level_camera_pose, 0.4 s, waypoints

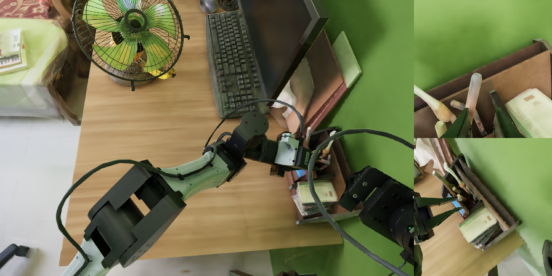R 283 379 85, 25 78 57, 85 10 -51, 98. L 265 542 198, 97 6 -23, -23 27 -93, 21. Camera 675, 3 90 43, 100 -3 0
R571595271525578557585510449098 L566636299597506477477527407021

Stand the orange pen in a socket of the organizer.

R571595271525578558586510449098 L553621301597503477477530407022
